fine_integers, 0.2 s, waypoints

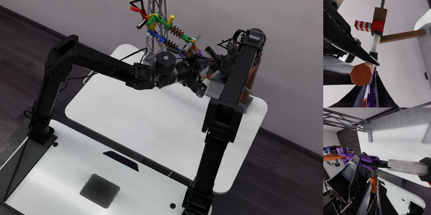R 351 -166 312, 0 60 -80, -5 -80 -60, 14. L 404 -139 314, 84 -53 -11, -1 18 -98, 15. Camera -399 -397 1233, 51 27 -82, 48 -88 0
35060,-16632,31193,-24963,624,162,1372,40358,-13907,31356,-7967,17426,-14393,1515

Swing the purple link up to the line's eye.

35844,-16637,31180,-24933,564,-75,0,40357,-13902,31341,-7968,17428,-14389,0
